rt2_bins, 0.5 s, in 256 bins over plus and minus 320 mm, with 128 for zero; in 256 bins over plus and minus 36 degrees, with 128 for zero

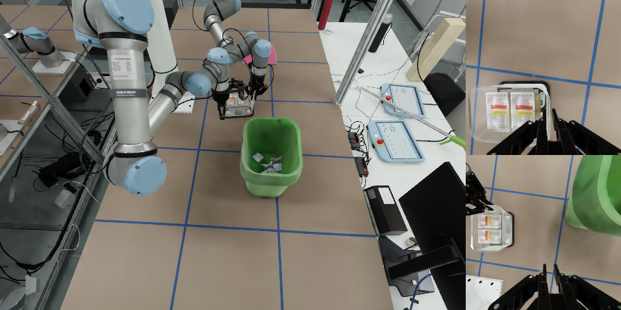R 327 -343 205, 0 0 -100, 14 -99 0, 20. L 480 -84 87, -9 -2 -100, 99 13 -9, 16. Camera 425 -1125 1021, -4 57 -82, 100 5 -1

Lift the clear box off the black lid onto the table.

0 128 128 128 128 128 128 196 128 128 133 129 129 130 254
